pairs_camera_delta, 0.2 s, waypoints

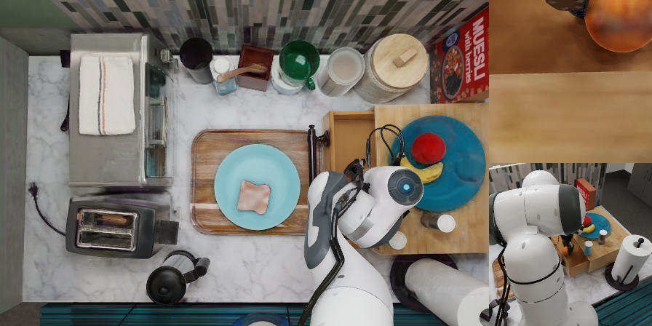R 301 64 1028, 1 6 100, -2 -100 6, 57. Camera 1088, -1 -5 -100

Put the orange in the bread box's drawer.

position x=+0 y=-1 z=+3 rotation rx=+0.3 ry=-0.1 rz=+0.0 grip=-40
